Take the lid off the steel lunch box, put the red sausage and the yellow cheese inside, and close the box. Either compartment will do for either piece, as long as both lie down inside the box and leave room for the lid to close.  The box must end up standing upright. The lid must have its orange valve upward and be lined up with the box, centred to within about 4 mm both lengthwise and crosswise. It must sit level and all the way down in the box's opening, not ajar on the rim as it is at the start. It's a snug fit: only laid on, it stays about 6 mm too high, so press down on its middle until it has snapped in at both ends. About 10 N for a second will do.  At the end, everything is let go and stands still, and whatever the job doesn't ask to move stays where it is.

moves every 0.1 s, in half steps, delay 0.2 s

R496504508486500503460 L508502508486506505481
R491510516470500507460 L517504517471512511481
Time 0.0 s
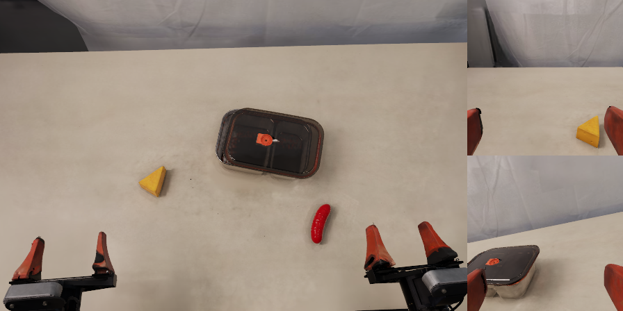C567 R573663284486512598597523511100 L430666279493513599600501507099

R487510523460498508461 L523506523463518514489
R483508527458498510480 L527506527459520516500
R483510533456498510493 L527514529459520516500
R480512537455498512500 L529518533459522516500
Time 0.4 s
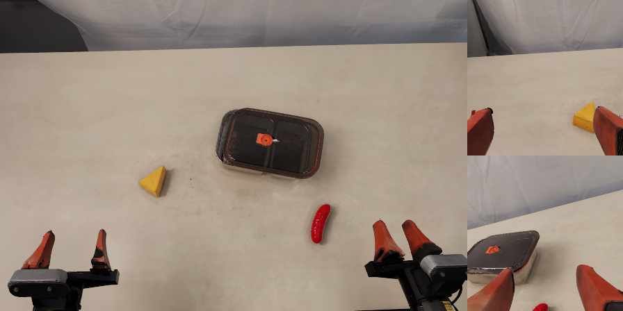C567 R571666286484528595596528507050 L432667281497527596600506501081

R478514543457496514500 L528520535459524516500
R478514545457494516500 L528522537461526516500
R478516551459492518500 L530522541461528512500
R475516557461490520500 L530524543464528510500
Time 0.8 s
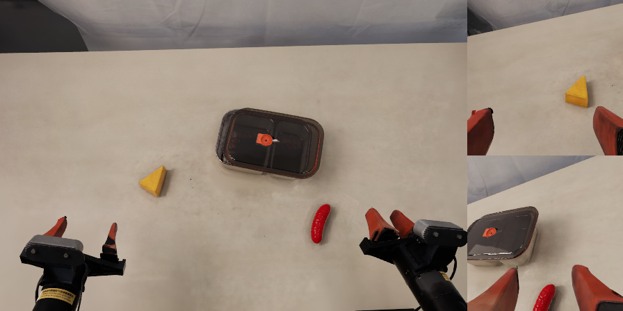C567 R568669292481553583593536499046 L437670287505551586597516484081

R475520561465488520500 L532526545464530510500
R477524565465488520500 L532530547466530508500
R479530569467486525500 L530536549466530508500
R479534571469486529500 L532538551466532506500
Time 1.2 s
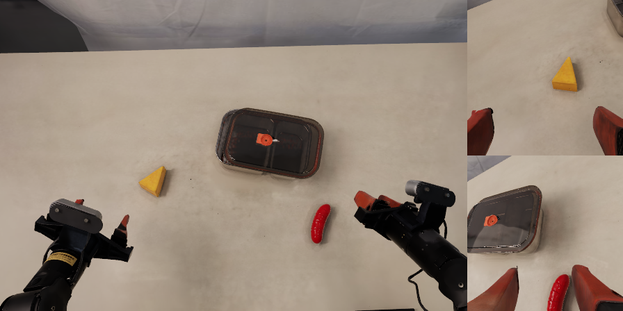C567 R564673302470567568589546494046 L441675294513569572592518466081

R479540573471484531500 L532542553468534507500
R479542573475484533500 L532546553468536505500
R484528551483486523500 L524532537478526501500
R486530549487488525500 L522538535478526499500
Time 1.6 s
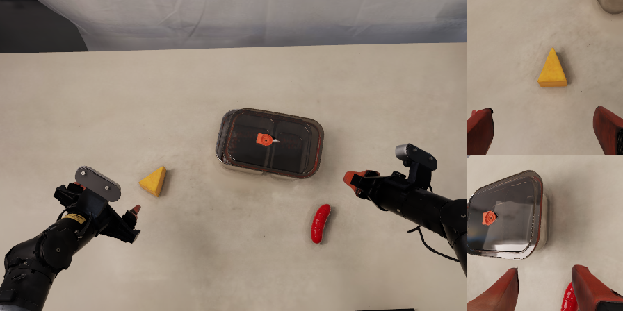C567 R562681313455573552581558489046 L445683303520582554583514447081

R486536555487486531500 L524542541478528499500
R490530546491488526500 L520536535482524499500
R490530546493490528500 L520540535482526497500
R490530544495490528500 L521540533482526495500
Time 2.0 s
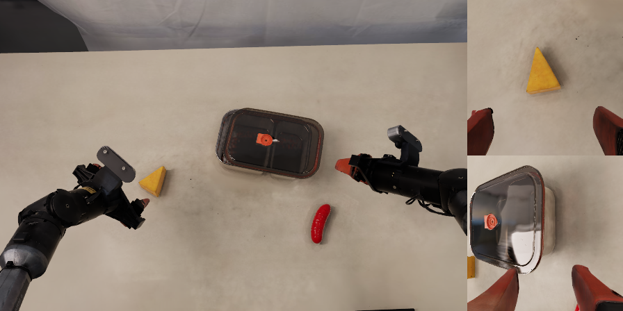C567 R560686320443570543573567488046 L448688308526587542575510435081

R490532546495490530500 L520542535482526493500
R493520532499492520500 L515528523488518493500
R493514526501494518500 L512514511494508496500
R495512522501494516500 L508504502
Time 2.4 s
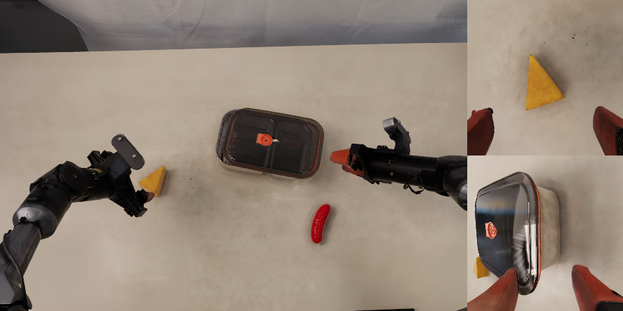C567 R559693327433564537564575487046 L450695314531590531566504425081

R495514524501496518500 L508500500
R497512520501496516500 L506500500
R497508518503496514500 L506500500
R497506516503496512500 L506500500
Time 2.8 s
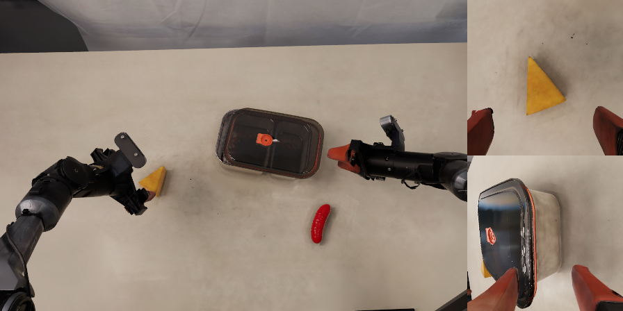C567 R558697330427558535558581487046 L450696314532590530564503423081

R497506516503498512500 L506500500
R497506516501498512500 L506500500
R497504514501498512500 L506500500
R500500510504498508500 L506500500
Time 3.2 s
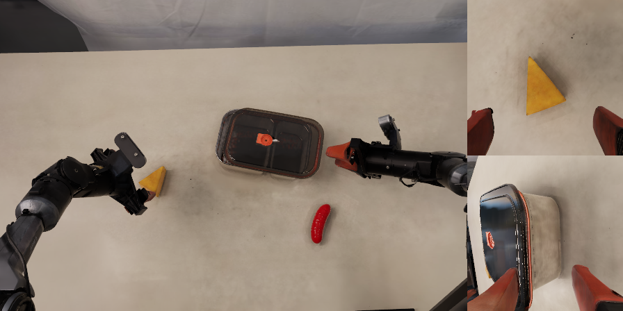C567 R557699332424555534554583487046 L450696314532590530564503423081

R500496506504498506500
R500492506504498504500
R500492504
R500492504
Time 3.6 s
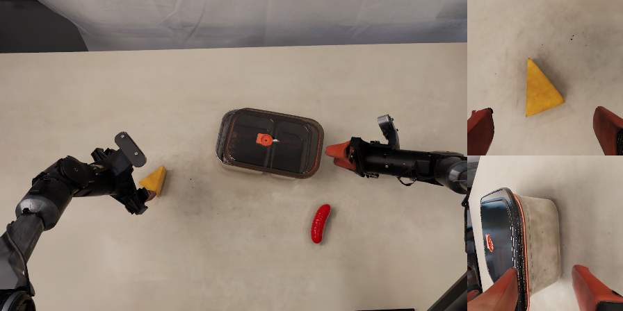C567 R557700333423553534552584487046 L450696315532590530564502423081

R500494502
R500494502
R500494502
R500494502
R498494502
R500494504
R500496502
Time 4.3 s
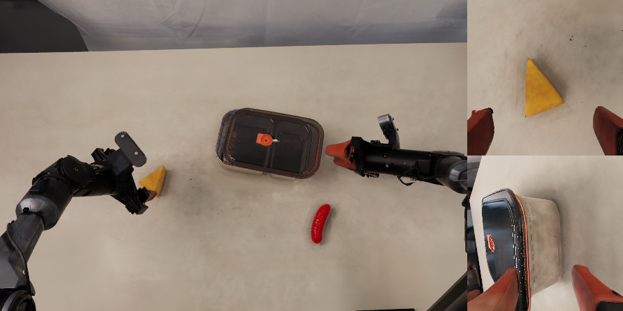C567 R557700333422553534552585487046 L450696315533590529565501424081

hold
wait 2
R480500505 L504530504
R462500508 L510558508500502500500
R456502508500498500500 L510566508
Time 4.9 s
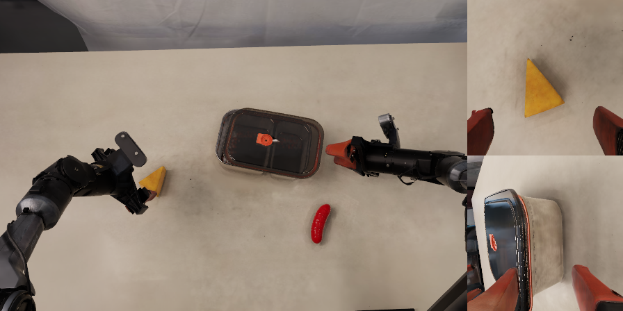C567 R557699333422552534551585488046 L451697315533590528565500424081

R450506508 L508574510502504502494
R448508508500498498500 L507580512502504502494
R456508510 L505572512
R472508507500500498494 L500546506502502504488
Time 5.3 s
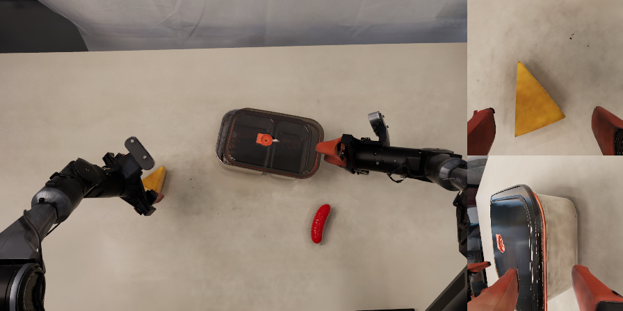C567 R550699335420550533550586489046 L454708316535590527563498422076

R488506505500500496494 L496522502502500504494
R498506504500500496488 L494508498502500504488
R500506504500500496488 L494506496502500504488
R498506504500500496488 L494506496502500504488
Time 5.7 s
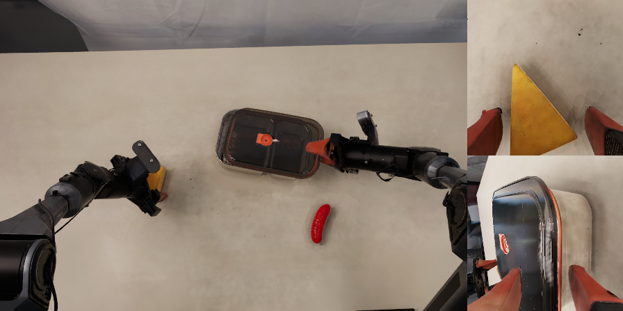C567 R546699335420550532550586490037 L455713318535590527563499422064

R500506502500502496488 L494506494500500504488
R498506502498500496488 L492506496500500504488
R498506502498500496488 L492506496500500504488
R498508500498500496494 L492506496500500504488
